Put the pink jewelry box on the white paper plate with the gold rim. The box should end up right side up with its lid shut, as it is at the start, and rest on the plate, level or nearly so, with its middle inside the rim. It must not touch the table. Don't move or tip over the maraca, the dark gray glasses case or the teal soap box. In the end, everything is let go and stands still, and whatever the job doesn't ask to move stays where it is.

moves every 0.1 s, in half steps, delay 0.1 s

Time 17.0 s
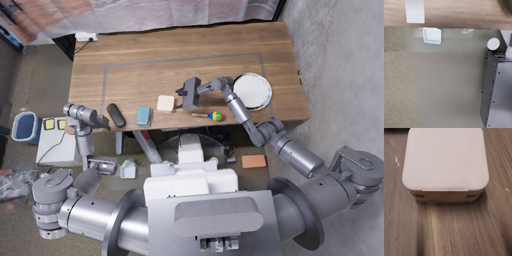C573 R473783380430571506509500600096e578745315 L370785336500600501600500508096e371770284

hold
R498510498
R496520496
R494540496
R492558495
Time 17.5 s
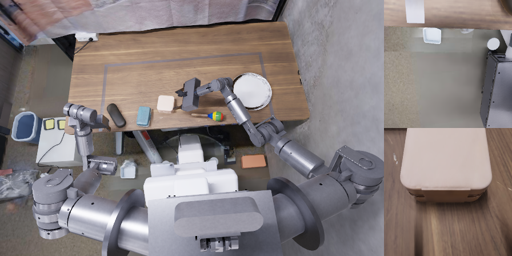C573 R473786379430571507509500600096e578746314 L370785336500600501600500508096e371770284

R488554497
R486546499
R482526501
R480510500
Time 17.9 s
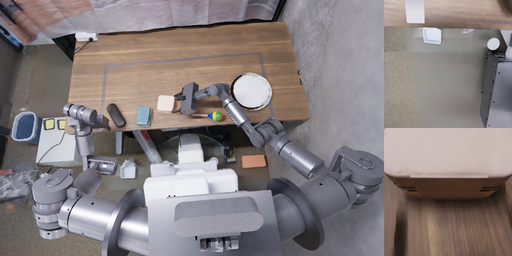C573 R470796379430571507509500600096e578745314 L370785336500600501600500508096e371770284

R484500501
R488498501
R494500502
hold
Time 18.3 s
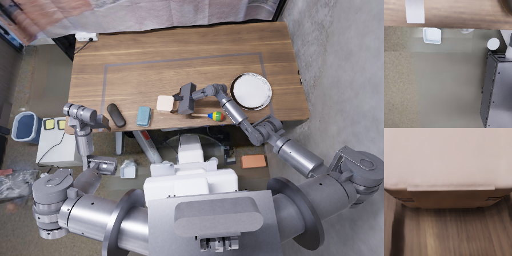C573 R467797379430571507509500600096e576743315 L370785336500600501600500508096e371770284

hold
hold
R500500500500500502460
R500500500500500502460
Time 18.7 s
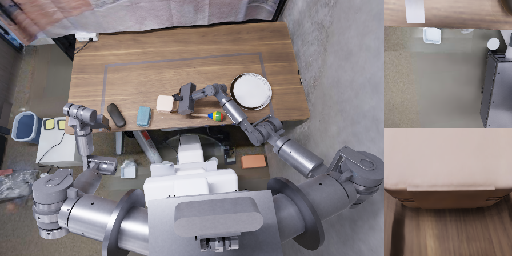C573 R467797379430571506509500600095e576742315 L370785336500600501600500508096e371770284

R500500498500500500460
R500500500500500500460
R500500500500500500460
R500488500
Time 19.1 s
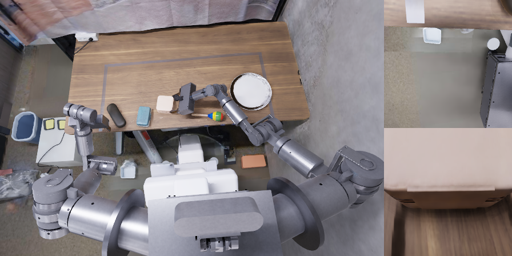C573 R467797379429571506509500600094e576743315 L370785336500600501600500508096e371770284

R500478500
R512460501
R524442502
R559448509500506500490
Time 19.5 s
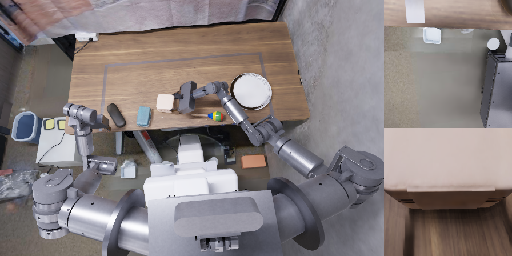C573 R468790379429571506509500600095e577744314 L370785336500600501600500508096e371770284

R589456513500512500490
R607478515500526500490
R615494515500540500490
R615504513500548500490
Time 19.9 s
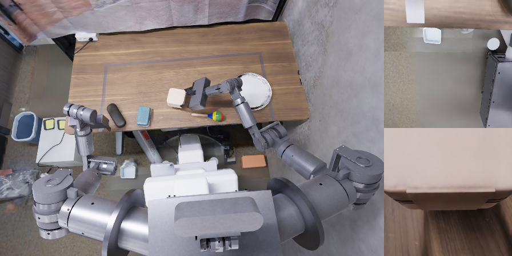C573 R488781382431570517524500597095e585755309 L370785336500600501600500508096e371770284

R611504513500554500490
R601504510500556500490
R594504510500554500490
R590504509500554500490
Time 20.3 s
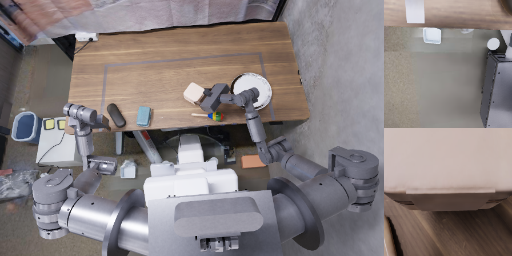C573 R511782386444570543561500579095e593767294 L370785336500600501600500508096e371770284

R588502509500556500490
R586502507498556500490
R584500507498554502490
R586500507500554502490
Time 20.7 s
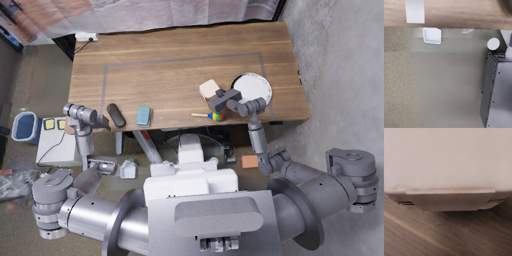C573 R531782388467571562588500547095e592770283 L370785336500600501600500508096e371770284

R588502507500556500490
R594500508500556500490
R602500508500554500490e500500500
R609502511500548500490e515506515
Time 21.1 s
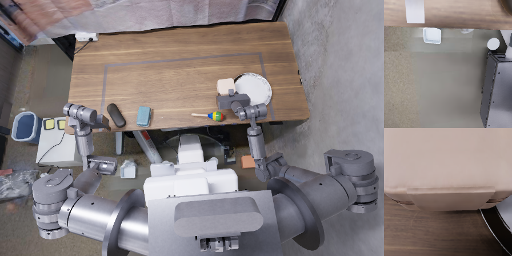C573 R551783390496571570600501505095e588770276 L370785336500600501600500508096e371770284

R617500516500544500490
R609506513500532500490
R600512510500520500490
R578526508500510500490
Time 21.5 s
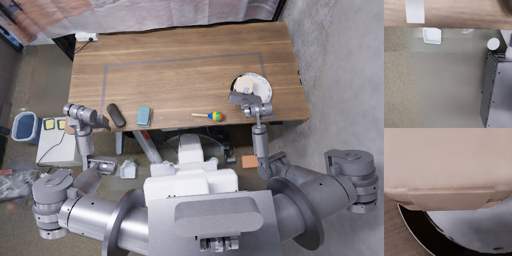C573 R575783393515571569597501478095e592771278 L370785336500600501600500508096e371770284

R556534507e548520498
R532530501e536516497
R514522501
R502510500
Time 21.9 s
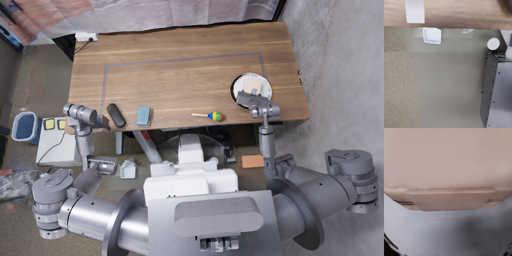C573 R585789394517571568597501475095e600775278 L370785336500600501600500508096e371770284

hold
hold
hold
R500510498
R500518498500502498490
